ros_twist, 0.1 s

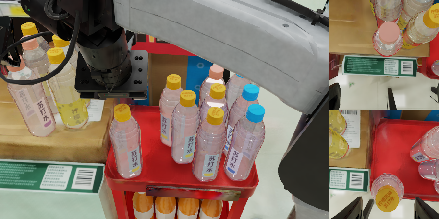R 282 71 236, 46 1 -89, 0 -100 -1, 52. L 281 278 306, 47 -1 -88, 1 -100 1, 98. Camera -85 1 551, 72 -2 -70, -1 -100 1

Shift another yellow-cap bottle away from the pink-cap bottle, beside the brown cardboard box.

right_twist: {linear: {x: 0.076, y: -0.096, z: -0.001}, angular: {x: -0.02, y: -0.08, z: 0.07}}
right_gripper: {position: 0.053}
left_twist: {linear: {x: 0.000, y: 0.000, z: 0.000}, angular: {x: 0.00, y: 0.00, z: 0.00}}
left_gripper: {position: 0.098}
